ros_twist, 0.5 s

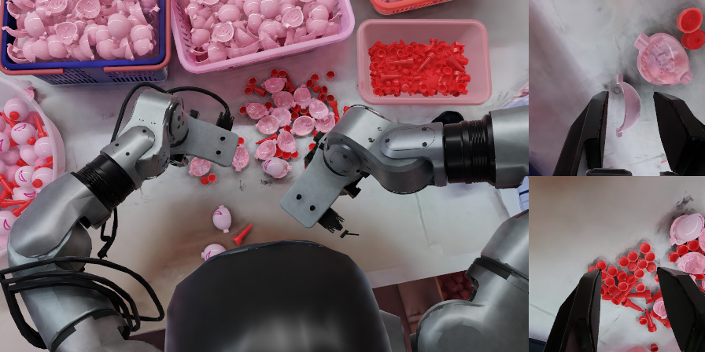R 200 -88 94, -8 10 -99, 77 64 0, 38. L 288 110 15, -5 -2 -100, -91 42 3, 33. Camera 114 10 725, 16 -2 -99, -15 -99 0

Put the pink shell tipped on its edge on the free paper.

right_twist: {linear: {x: 0.000, y: 0.000, z: 0.000}, angular: {x: 0.00, y: 0.00, z: 0.00}}
right_gripper: {position: 0.037}
left_twist: {linear: {x: 0.000, y: 0.001, z: 0.016}, angular: {x: 0.00, y: 0.00, z: -0.01}}
left_gripper: {position: 0.000}
